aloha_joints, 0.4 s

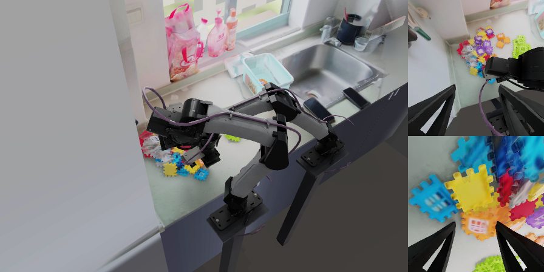R joints 62 140 113 -56 10 -28, 260 191 24, 20 1 -98, 98 -1 20, 67. L joints 47 68 79 -82 33 59, 219 328 297, 58 -18 -79, -30 -95 0, 72. Camera -376 655 1093, 52 -38 -76, -58 -81 1
[0.817, 1.194, 1.372, -1.428, 0.584, 1.030, 0.80, 1.074, 2.449, 1.969, -0.983, 0.173, -0.496, 0.75]

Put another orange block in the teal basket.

[0.817, 1.194, 1.372, -1.428, 0.584, 1.030, 0.80, 1.067, 2.446, 1.948, -0.962, 0.167, -0.475, 0.76]
